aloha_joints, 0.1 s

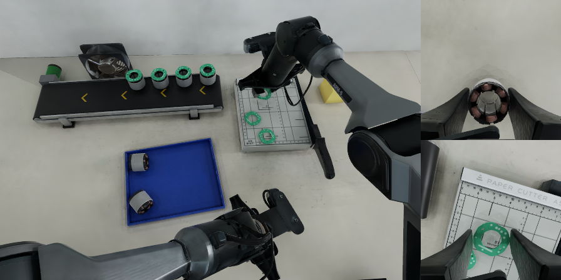R joints 16 137 -120 2 65 -1, 513 -147 48, 21 6 -98, 29 -96 0, 43. L joints -69 116 -67 1 27 0, 156 -97 4, 11 -29 -95, -93 -37 1, 44. Camera 89 9 589, 46 -2 -89, -4 -100 0
[-1.213, 2.023, -1.172, 0.009, 0.479, -0.007, 0.44, 0.285, 2.384, -2.099, 0.037, 1.127, -0.021, 0.43]

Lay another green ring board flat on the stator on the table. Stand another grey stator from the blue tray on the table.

[-1.213, 2.055, -1.164, 0.006, 0.434, 0.002, 0.38, 0.285, 2.384, -2.099, 0.037, 1.127, -0.021, 0.36]
